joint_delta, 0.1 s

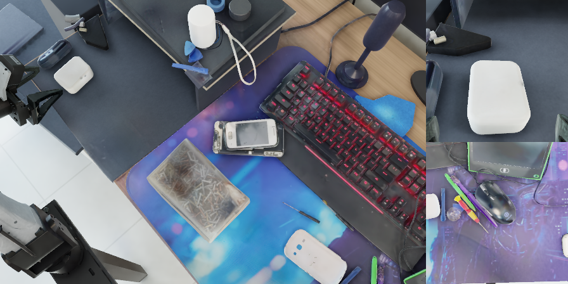R joints -13 78 97 -84 -6 -11, 276 -278 311, 44 0 -90, -2 -100 -1, 98. L joints 88 108 46 -11 67 71, 165 536 60, 92 8 -37, 9 -100 1, 75. Camera 159 8 746, 24 27 -93, 75 -66 0

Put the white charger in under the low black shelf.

L497502496509497488499
